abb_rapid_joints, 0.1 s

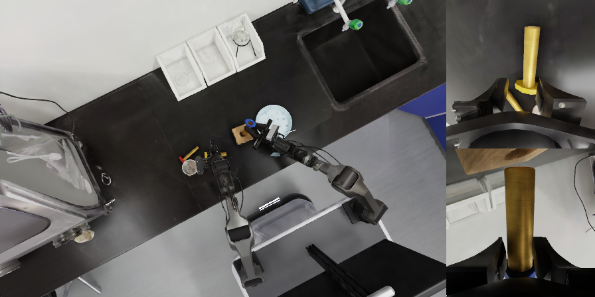R joints 26 142 -93 -10 -42 27, 590 9 127, 85 53 -2, -49 81 32, 26. L joints -12 139 -119 7 56 -87, 551 219 56, 35 4 -94, -90 31 -32, 37. Camera 461 208 1237, 8 -4 -100, -45 -89 0
T_ROB_R: MoveAbsJ [25.8,142.1,-93.1,-9.7,-41.5,26.9], vmax, fine, tool0;
T_ROB_R: g_MoveTo 25.8;
T_ROB_L: MoveAbsJ [-11.6,138.7,-119.1,6.9,56.5,-86.6], vmax, fine, tool0;
T_ROB_L: g_MoveTo 36.6;

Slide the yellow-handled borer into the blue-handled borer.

T_ROB_R: MoveAbsJ [26.2,141.3,-93.1,-7.6,-42.5,27.1], vmax, fine, tool0;
T_ROB_R: g_MoveTo 0.0;
T_ROB_L: MoveAbsJ [-11.5,138.3,-119.0,7.5,59.4,-86.7], vmax, fine, tool0;
T_ROB_L: g_MoveTo 36.4;
